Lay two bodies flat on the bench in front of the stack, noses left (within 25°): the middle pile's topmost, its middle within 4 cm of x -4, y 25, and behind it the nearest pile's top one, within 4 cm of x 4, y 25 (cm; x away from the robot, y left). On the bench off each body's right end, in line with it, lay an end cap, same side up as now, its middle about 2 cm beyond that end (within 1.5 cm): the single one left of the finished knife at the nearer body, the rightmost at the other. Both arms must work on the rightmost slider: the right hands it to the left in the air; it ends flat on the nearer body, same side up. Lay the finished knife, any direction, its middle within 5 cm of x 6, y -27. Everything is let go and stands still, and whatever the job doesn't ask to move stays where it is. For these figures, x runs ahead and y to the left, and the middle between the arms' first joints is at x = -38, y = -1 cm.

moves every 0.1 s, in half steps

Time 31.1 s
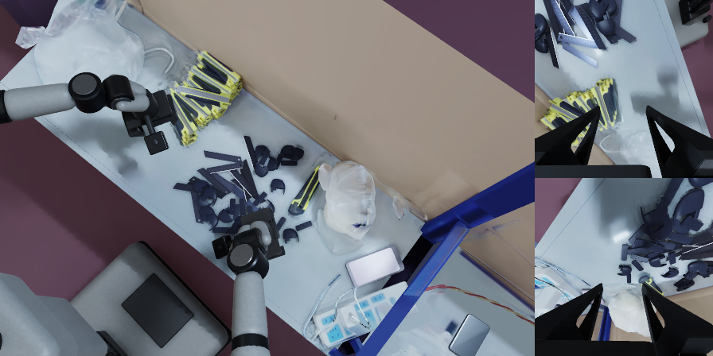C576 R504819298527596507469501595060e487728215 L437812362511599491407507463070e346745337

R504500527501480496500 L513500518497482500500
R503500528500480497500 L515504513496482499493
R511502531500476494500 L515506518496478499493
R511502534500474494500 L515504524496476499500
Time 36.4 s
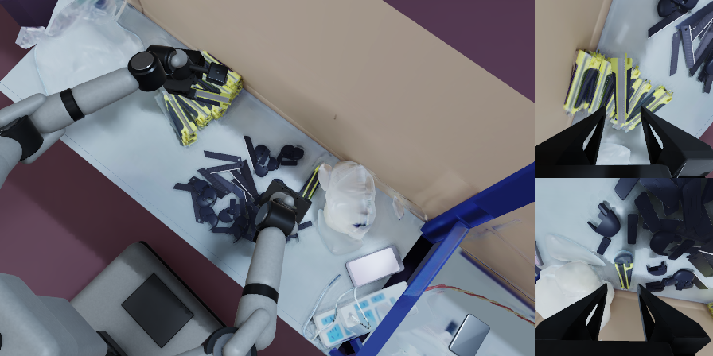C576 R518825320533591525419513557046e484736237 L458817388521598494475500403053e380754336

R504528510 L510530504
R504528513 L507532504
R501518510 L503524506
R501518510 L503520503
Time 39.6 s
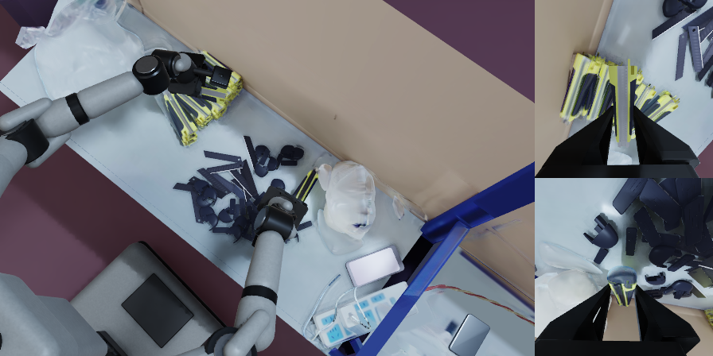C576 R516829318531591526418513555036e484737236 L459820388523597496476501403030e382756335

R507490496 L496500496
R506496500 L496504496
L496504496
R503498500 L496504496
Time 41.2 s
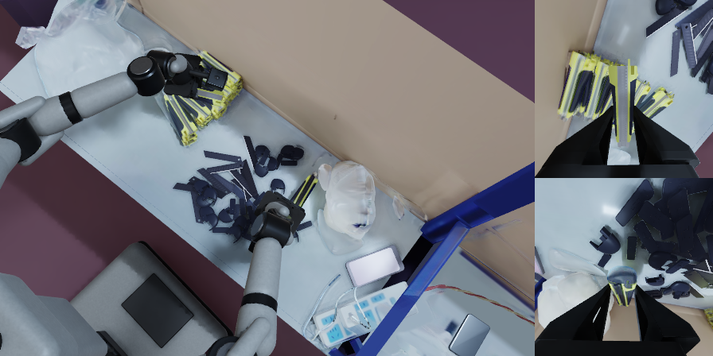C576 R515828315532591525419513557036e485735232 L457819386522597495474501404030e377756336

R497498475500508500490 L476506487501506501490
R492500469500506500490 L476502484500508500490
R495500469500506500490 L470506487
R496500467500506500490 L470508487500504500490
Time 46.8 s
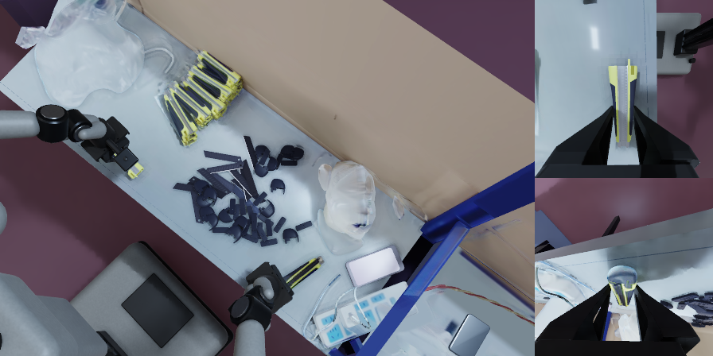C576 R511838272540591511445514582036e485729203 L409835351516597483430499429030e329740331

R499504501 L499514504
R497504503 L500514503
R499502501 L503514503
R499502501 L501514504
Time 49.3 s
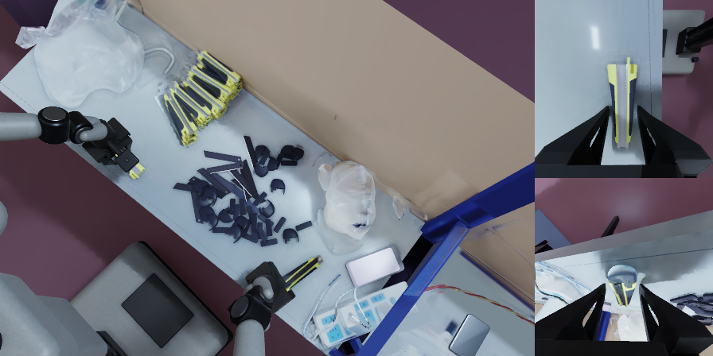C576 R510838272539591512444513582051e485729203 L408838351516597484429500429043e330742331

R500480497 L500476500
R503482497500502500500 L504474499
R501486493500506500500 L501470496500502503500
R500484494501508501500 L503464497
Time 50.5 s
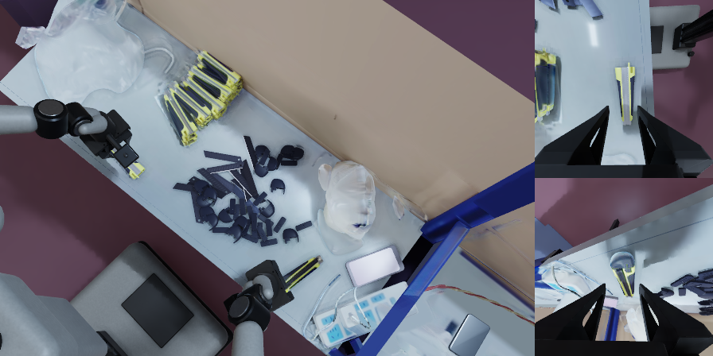C576 R510831272538592509455510589051e484725201 L412825352512598487426500433043e330735331

R503486500501512501500 L531476511504504501500e517500506
R503486500501512501500 L525476514504504501500
R506486500503512500500 L525478511503504503500
R506488500503508500500 L517486506
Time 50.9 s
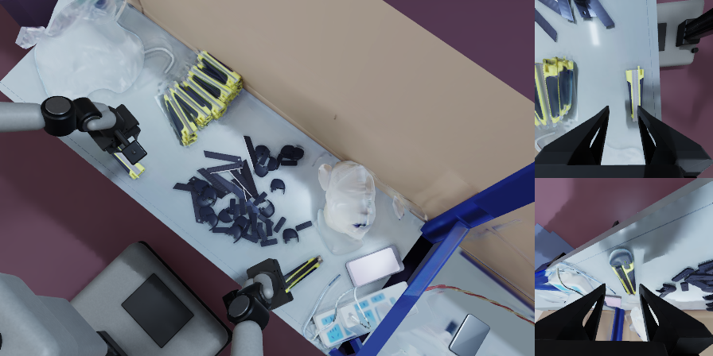C576 R510830272537592507462508592051e484725200 L417821354511599489424501435043e333736333

R503490500501508501500 L521490507501502501500
R504488501501510501500 L523492511503504503500
R503488503501512501500 L528492511
R504488501501512501500 L531492511503504503500
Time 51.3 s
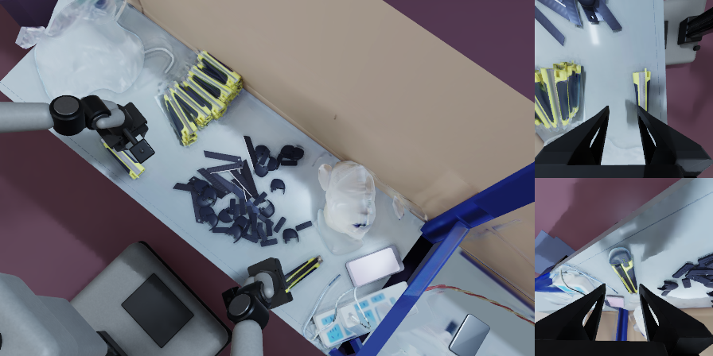C576 R510829272536593506466507594051e484725200 L420821356509599490423501437043e336740334

R504488501501512501500 L530494513
R504488501501512501500 L531492511501504501500
R503488503503510500500 L530492510503504503500
R501490501503510500500 L527490510
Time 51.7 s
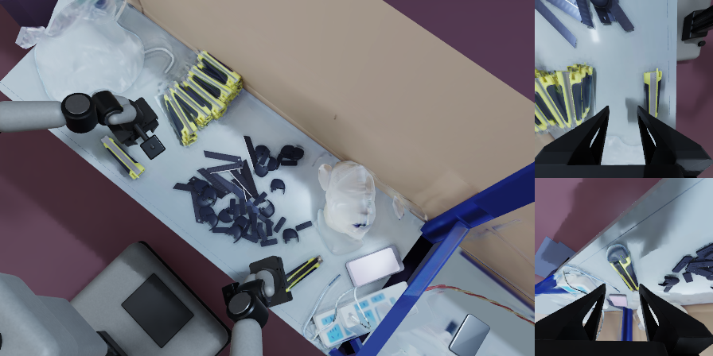C576 R510828273536593505474505596051e484725200 L427820359507600493421502439043e341744335

R503492503501510501500 L530492507501504501500
R504492504501512501500 L525496509503504503500
R504492507501512501500 L528496509
R501494507501510501500 L530494507500504503500
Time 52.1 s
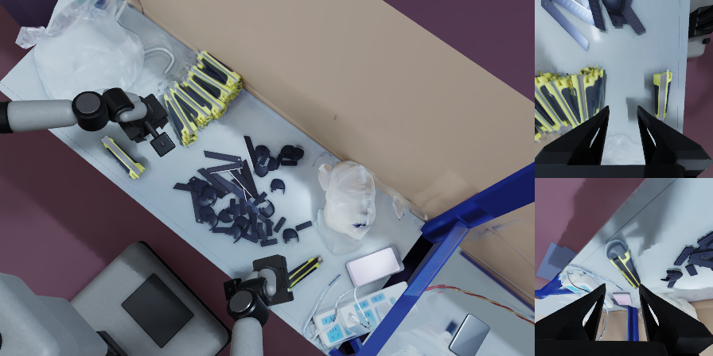C576 R511826273536593503481504598051e484724200 L432820362506600495420502440043e345748336

R501494510503510503500 L530494507501506504500
R499496510501510504500 L531494506503506503500
R500496508500512503500 L530494504
R499496507501510501500 L525494506501504501500e528494506
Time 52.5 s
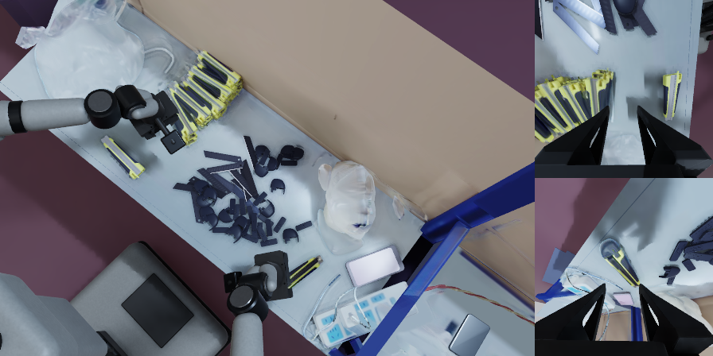C576 R511825275535594502488503599051e484725201 L437820363504600497419501442043e351750337

R500496506503510503500 L525494509e531490506
R501498504501512504500 L530490510501504501500
R501496504501514501500 L532488510503504503500
R497498506501512501500 L531494506503506503500
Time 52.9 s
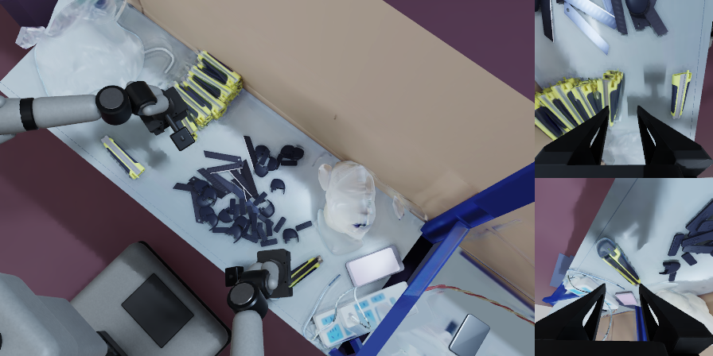C576 R512825276534594501494501600051e485726201 L442819366503600499418502443043e356749337

R499500504501512504500 L530496504500506503500
R497498506501512504500 L528494509500504503500
R499498504501510501500 L524492507e530484504
R500498508504520504500 L525492506501504501500e530480504
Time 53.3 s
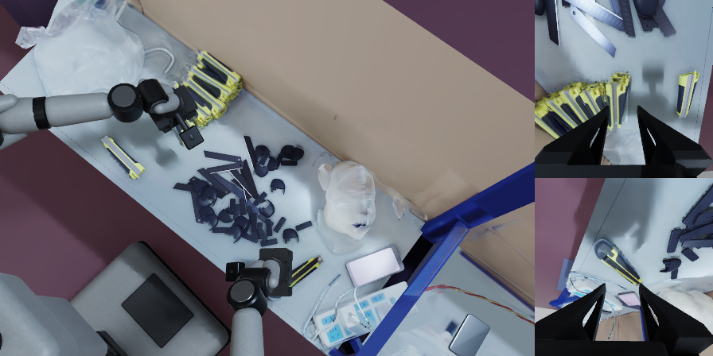C576 R512825277532595499504500600051e485727202 L447820368500600499416499446043e363750338

R500498514504532507500 L528490509504504501500
R499498513503522506500 L527490504
R494500514504522507500 L513494499
R500502514504534507500
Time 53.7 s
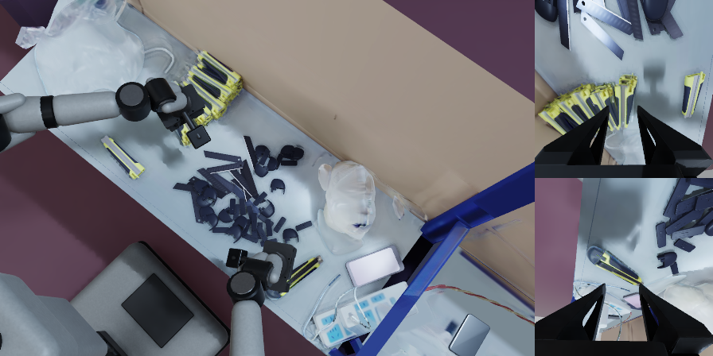C576 R512824280528596496524497597051e486730205 L451819368501600500415501447043e366749338

R501500521506538509500 Le504480501
R497502523506536509500 Le506478503
R498502521506538509500 L503492500
R498502524506538509500 L504490501
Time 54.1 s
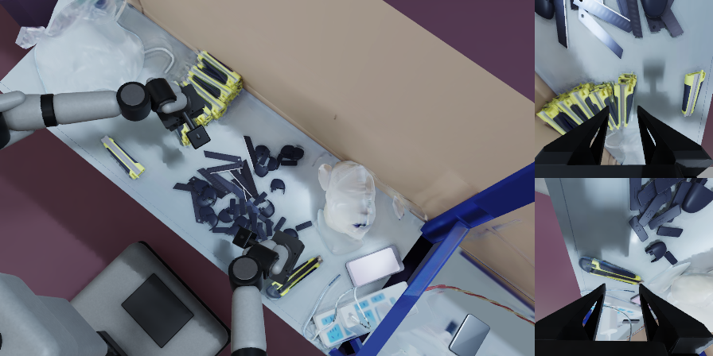C576 R513824284522597494549494587051e487734209 L450819369500600501415500447043e367746338

R498502527506536509500 L501496499
R498504527507536510500 L501496499
R498504527507538510500 L501496499
R498506524504536510500 L501496499
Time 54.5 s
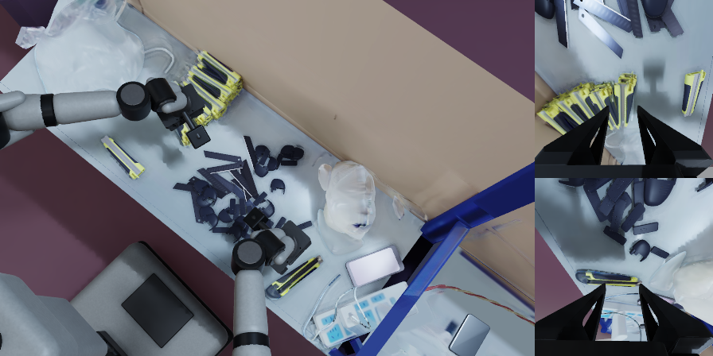C576 R514825289516599494571493570051e487739214 L450819369500600501415500447043e367746338

R493506516501522507500 Le504482501
R493504516503520506500 L500496497e504482501
R497502517504526507500 L501494501
R498502518504524507500 L503494500
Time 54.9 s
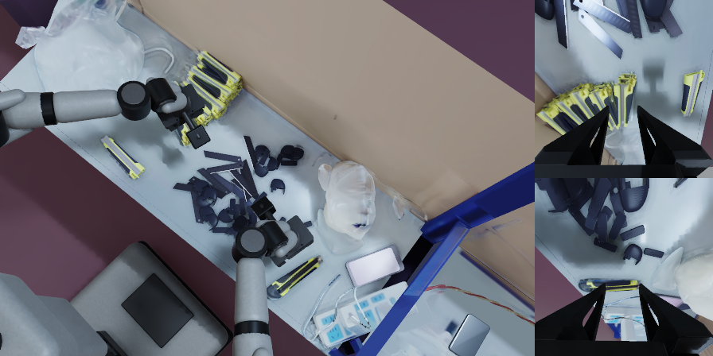C576 R514825292512599494581494559051e487742218 L450819368499600501415500447043e368744338

R497502517504520507500
R496504516504520507500
R497502514503520506500
R496502513503516506500
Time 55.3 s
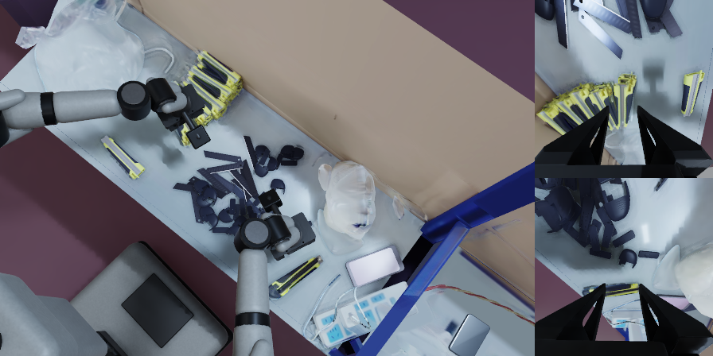C576 R514825296507600496589495546051e487746222 L450819368500600501415500447043e368744338

R497500514504516504500
R500500511503516503500
R500502511501514504500 Le504488501
R499502513501514504500 Le504486501
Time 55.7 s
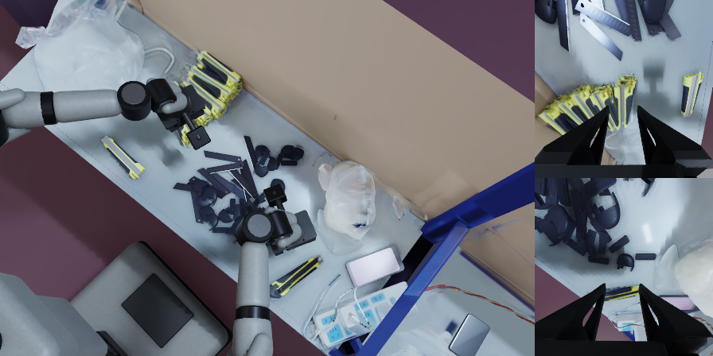C576 R514826298505600496593497536051e486748225 L451818368500600500415500447043e368743338

R497500511504514504500 L499498504
R496500510503510503500 L499500504
R499502507503512503496
R500500511503514503500 L496504501
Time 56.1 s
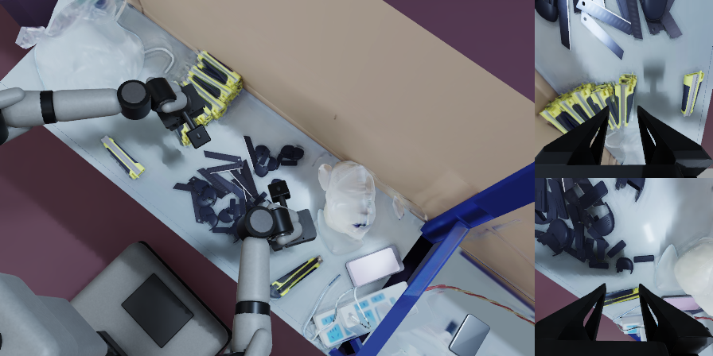C576 R514826299503600498596498528049e486750227 L451818368500600501415501447043e368742338

R501500510503514503500 L497504500
R499502510503512503500 L497504500
R499500510503510503500
R500500508501510504500 L497504500
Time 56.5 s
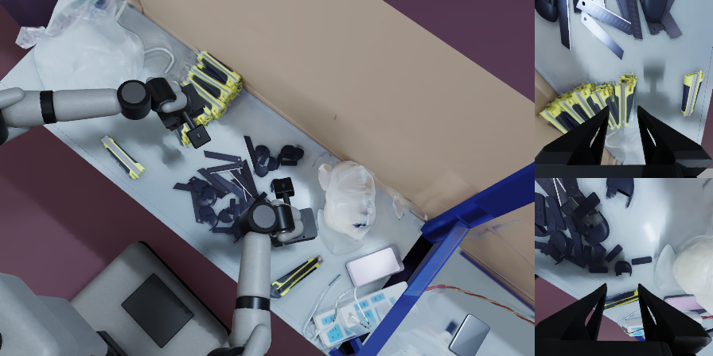C576 R514826301501600499598499520048e485751229 L451818368500600501415501447043e368742338

R500500508503512503500 L497504500
R499500504501508501500
R497500503
hold
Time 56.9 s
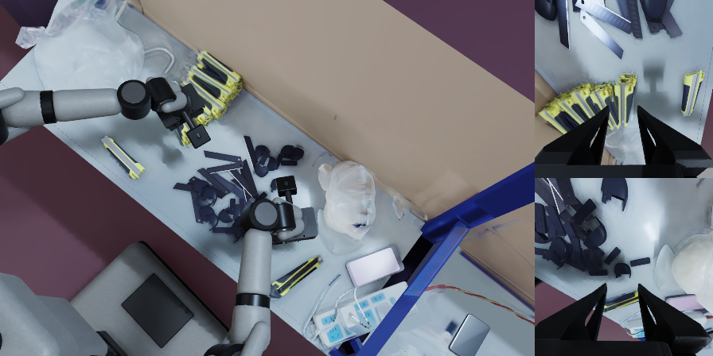C576 R514826302501600500599499516048e485752231 L451818368500600501415500447043e368742338

hold
hold
R499510499 L501510499500502500500
R499522499 L504520496500504500500
R500530497 L506528494
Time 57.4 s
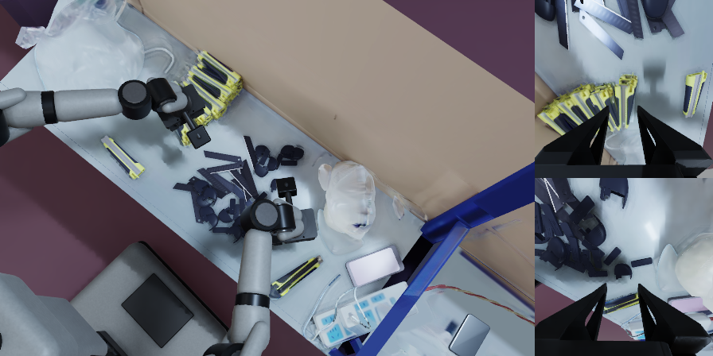C576 R514829301500600499599500515048e484754231 L451820368500600500415500448043e369743338

R501532499 L504532493
R501530501503496500500 L501532496
R503528503 L503532497
R506528500 L501532499
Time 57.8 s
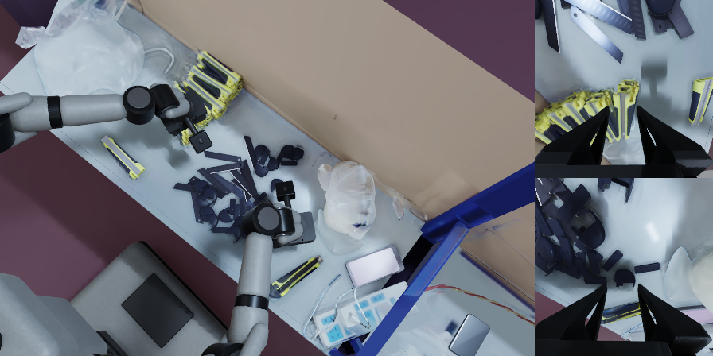C576 R514835301499600500599501516048e483757231 L451826368500600500415500448043e370746337

R504528501 L501532499
R503526503 L501526501
R501522504 L503524500
R504510504 L503512500
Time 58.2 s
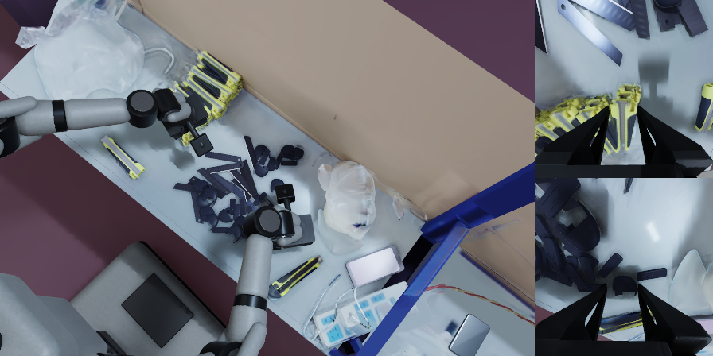C576 R513840301499600499599501516048e482760231 L451831367500600500415500448043e371749337

R504502504 L503502500
R507498504500498497460 L503498503500502500460
R507498504500498497460 L503498503500502500460
R504498504501498499466 L503498503501500499465
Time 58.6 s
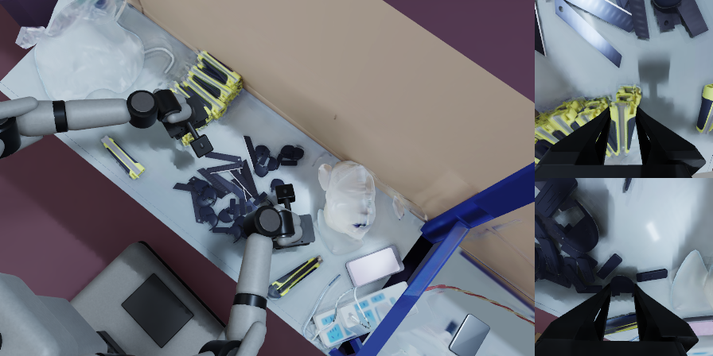C576 R514840301499600499599501516034e482760232 L451832367500600500414500449036e371749337

R503498503501498499466 L501498501500500500465
R503498503501498499466 L501498501500500500465
R504498501
R506498503
R504490501 L496488499
R501480501 L493478496
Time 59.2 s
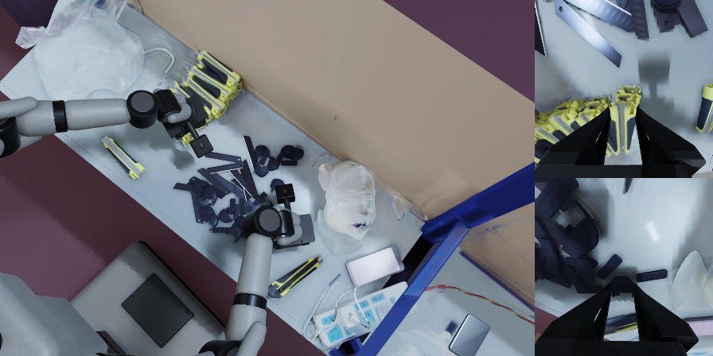C576 R514840301499600500599501516034e482760232 L451831367500600500414500449036e371749337

R501482501 L496476496
R503478497 L494480497
R499474493 L494480494
R497468494 L493480493
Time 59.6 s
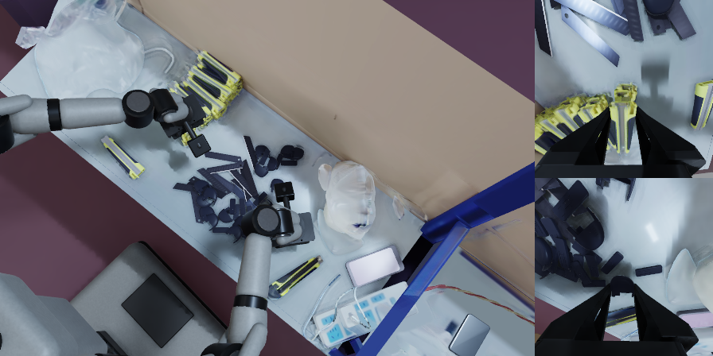C576 R513836301500600500599500516034e483758231 L451828366501600500414501449036e369747337

R500468494 L494480494
R500478494 L496486496
R499486496 L496492499
R499490496e506482500 L497496497
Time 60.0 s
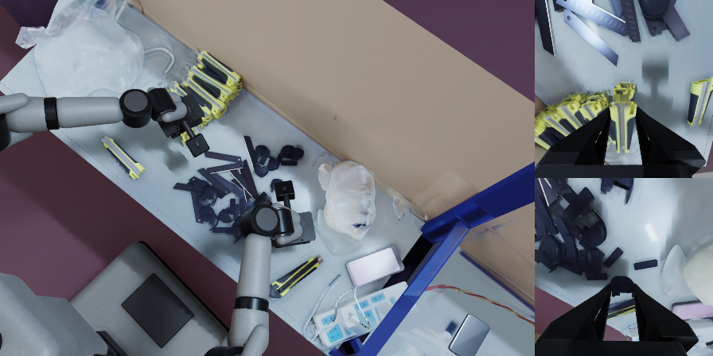C576 R513831301499600500599501516034e484756229 L450826366501600500414501449036e368746338

R497488497e506480500 L499496496
R506484500 L499496496
R509490497 L500496497
R504498496 L499496499
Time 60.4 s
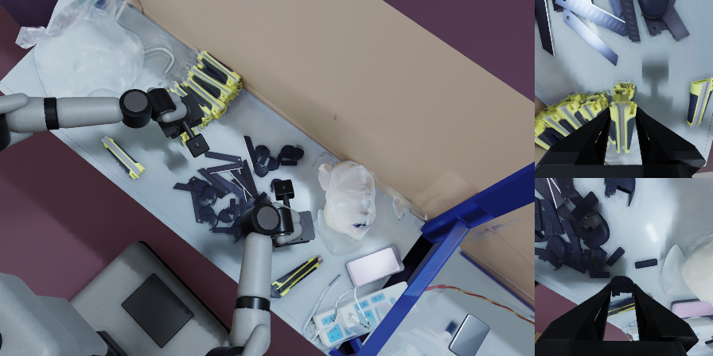C576 R513830301499600500599501517034e485753229 L450826366501600500414501449036e368746338

L500496497
L499496499
L499496499
L500496497
L499496499
L499496499
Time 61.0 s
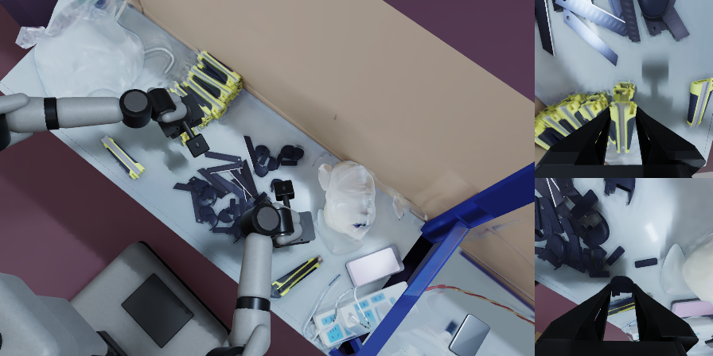C576 R513830301500600500599500517034e485753229 L450826366501600500414501449036e368746338

L500496497
L500496497
L500496497
L499496499
L500496497
L500496497
L500496497
L492496494500498500490
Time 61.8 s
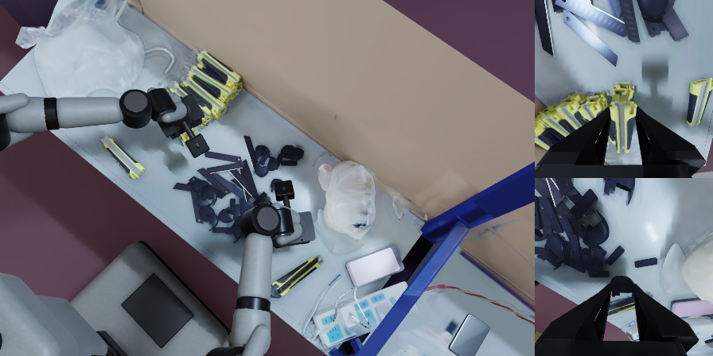C576 R513830300500600500599500517034e485753229 L450826365501600500414501448036e367746338

L482496490501494501490
L475498489501490501490
L473500487500490500490
L475498489501490499490
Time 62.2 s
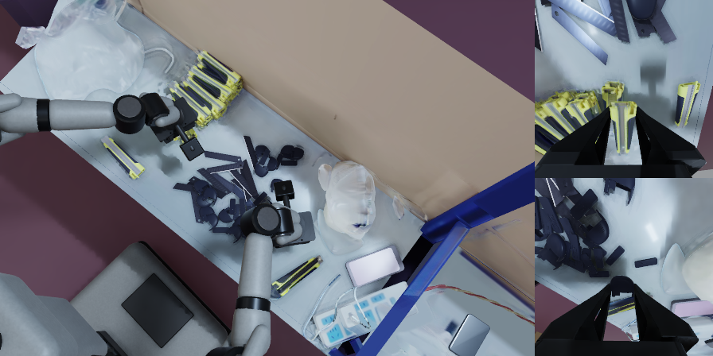C576 R513830300500600500599500517034e485753229 L445826363499600500418500443036e364744338

L473500490501490499490
L475502489500490500490
L473504487500488500490
L475506486501488499490
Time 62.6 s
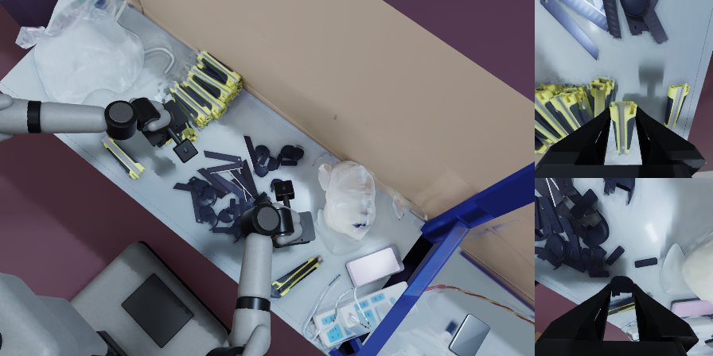C576 R513830300500600500599500517034e485753229 L440826360500600500423500437036e360743338

L473508484500488500490
L472508486500486500490
L475506489501486499490
L480514491500492500490
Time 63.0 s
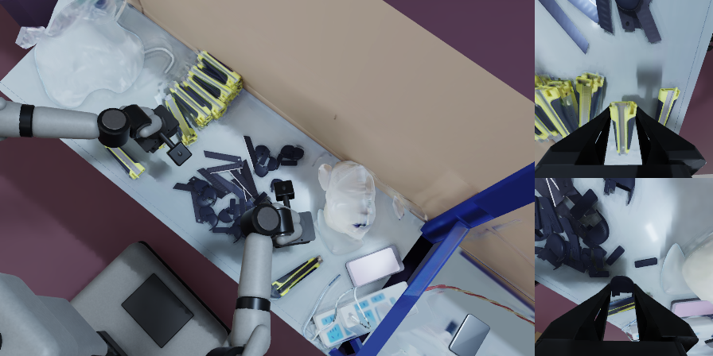C576 R513830300500600500599500517034e485753229 L435827358500600501428500430036e356743337

Re501488504 L484522493
Re501488504 L486528491
R504498501 L484530493
R503498503 L487520496
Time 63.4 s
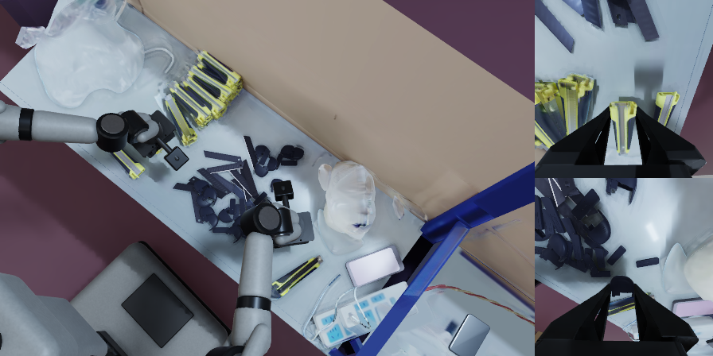C576 R513830300499600500599501516034e485752230 L433832356499600500429499429036e355745337

L494520500
L499524504
L501530501
L503528503
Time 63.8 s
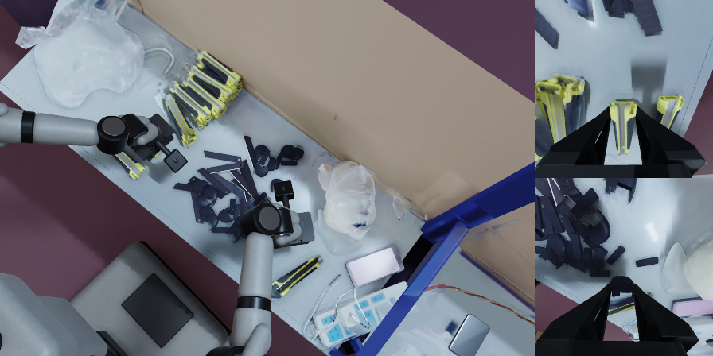C576 R513830300499600500599501516034e485751230 L431837356499600499430498429036e355747337

L504522501
L504512504503500497517
L504504504503500497517
L504500504503500497516
